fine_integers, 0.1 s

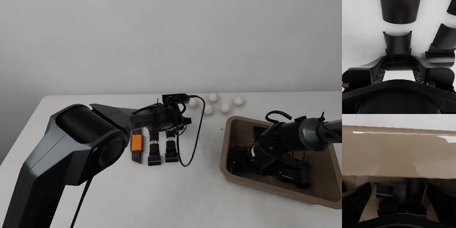R 288 -200 19, 18 -4 -98, 26 97 1, 94. L 467 45 16, 54 3 -84, -7 100 0, 42. Camera 17 31 586, 66 1 -75, 0 -100 -2
28773,-19999,1935,3895,29363,-175,9386,46655,4509,1594,-878,25687,227,4224

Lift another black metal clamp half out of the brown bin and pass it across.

28555,-20205,1816,4096,29386,-179,9300,46684,4701,1395,-979,25714,291,3864
